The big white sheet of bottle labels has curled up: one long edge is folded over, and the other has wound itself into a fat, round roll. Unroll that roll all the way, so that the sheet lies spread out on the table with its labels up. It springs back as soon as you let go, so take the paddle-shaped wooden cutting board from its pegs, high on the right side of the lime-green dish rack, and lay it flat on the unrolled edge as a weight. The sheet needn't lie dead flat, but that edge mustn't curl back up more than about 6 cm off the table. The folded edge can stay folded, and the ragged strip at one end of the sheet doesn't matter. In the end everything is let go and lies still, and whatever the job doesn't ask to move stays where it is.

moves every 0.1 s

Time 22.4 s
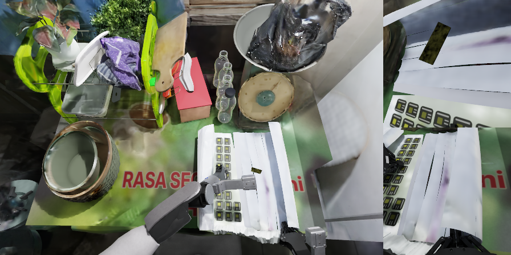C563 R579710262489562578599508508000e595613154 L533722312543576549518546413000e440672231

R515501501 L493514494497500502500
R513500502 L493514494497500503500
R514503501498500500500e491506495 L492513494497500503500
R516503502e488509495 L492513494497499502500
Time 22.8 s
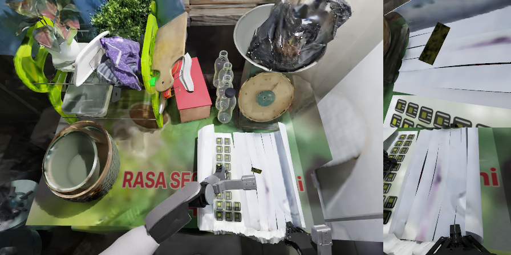C563 R584711262488563576599509508000e592614153 L533722312543576549518546413000e440672231

R519502504499501499500 L493514494497499502500
R518503503 L493514494497500502500e495499503
R517503502498499499500e493509498 L492513494496500503500e494498504
R517503502e489512497 L492513494497500503500
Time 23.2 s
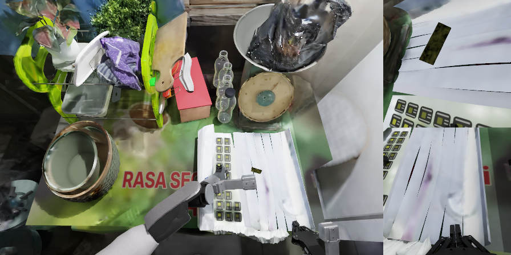C563 R589713262488565575599509509000e590617152 L533722312543576548518546413000e439672232

R515501503 L492513494497499503500
R514502502499501500500 L492514494497499502500
R514503502 L493514494497499502500
R517503503498500499500e493512500 L493513494497500502500
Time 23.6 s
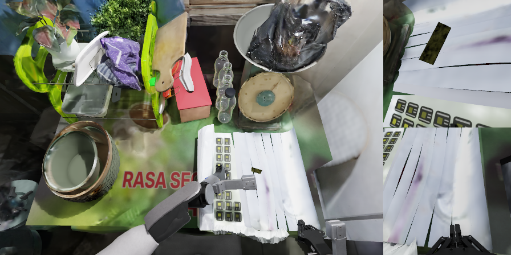C563 R594714263488566574599509508000e589619152 L533722312543576549518546413000e439672232

R516504502e490514499 L492513494497500503500
R517502503 L492513494497500503500
R515503501498501499500 L493513494497500502500
R513503501 L493514494497499502500
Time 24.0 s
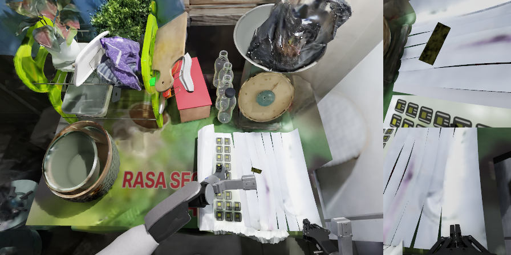C563 R600714264489568573599509507000e588623153 L533722312543576549518546413000e439672232

R511502501e496509501 L492514494497499502500
R510503500e493510500 L492513494497500503500e495499502
R510502501 L492513494497500503500e495499503
R509502500499501499500 L492513494497500502500
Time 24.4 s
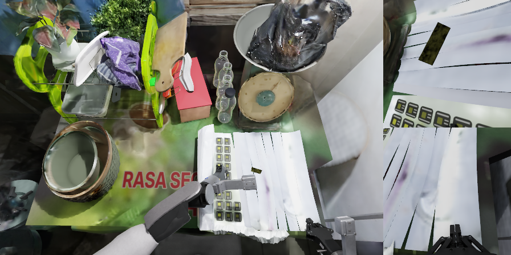C563 R602715265489568572599509507000e587626153 L533722312543576549518546413000e439671233

R508502500 L492514494497499502500
R508501501498500500500 L492514494497499503500
R508501500e496507501 L493513494497500503500
R507501500e494508500 L493513494497500502500
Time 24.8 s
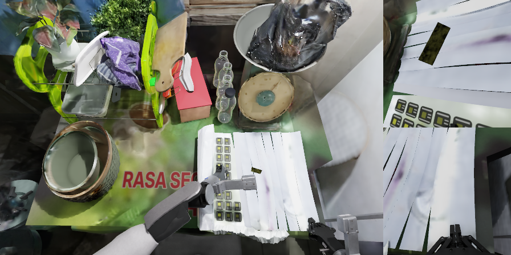C563 R605715265488569571599509508000e588627154 L533722312543576549518546413000e438671233

R507501501 L492514494497500502500
R506502500 L492514494497499502500
R506502499 L492513494497499502500
R506501500 L492513494496499503500
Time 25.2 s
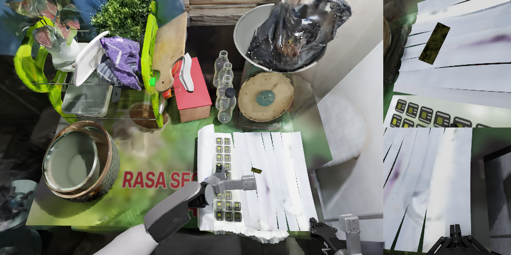C563 R606716265489569571599509507000e587628154 L533722312543576549518546413000e438671233

R506500500 L492513494496500503500
R505501500499500499500 L493513494497500502500
R505501500 L493514494497500502500
R505501500e497505500 L493514494497499502500
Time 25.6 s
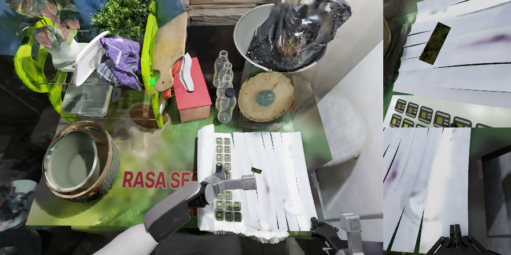C563 R607716265489570571599509507000e588628155 L533722312543576549518546413000e438671233

R506501500e496506500 L492513494497499502500
R506501500 L493513494497500503500
R506501499 L493513494497500503500
R505501499 L493513494497500502500
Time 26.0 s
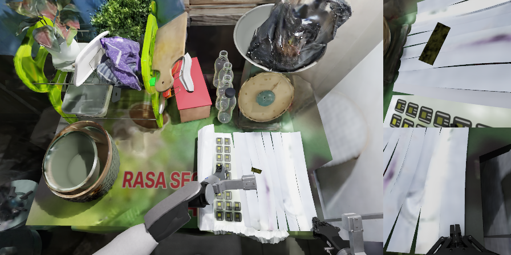C563 R609716266489570571599509507000e587630155 L533722312543576549517546413000e438671233

R503501499 L492514494497499502500
R502501500 L492514494497499502500
L493513494497500502500
L493513494497500502500
R501500499 L492513494497500503500
R501500499 L492513494497499503500
L493514494497499502500
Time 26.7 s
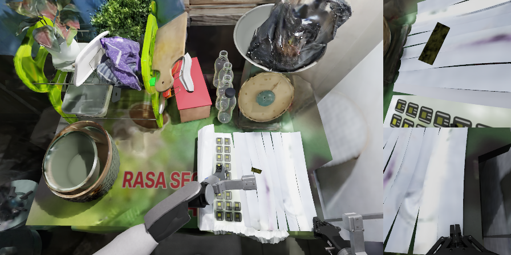C563 R609716266489570571599509507000e587630155 L533722312543576549518546413000e438671233

L493514494497499502500
L492513494496500502500
L492513494496500502500
L493513494497500503500
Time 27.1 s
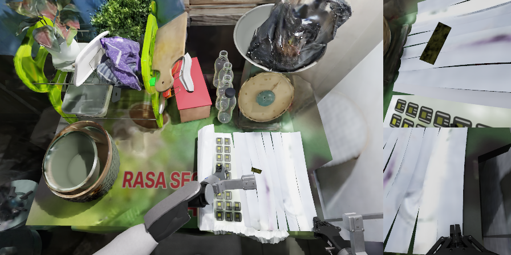C563 R610716266489570571599508507000e587630155 L533722312543576549518546413000e438671233

L493514494497500503500
L493514494497499502500
L492513494497499502500
L492513494497500502500
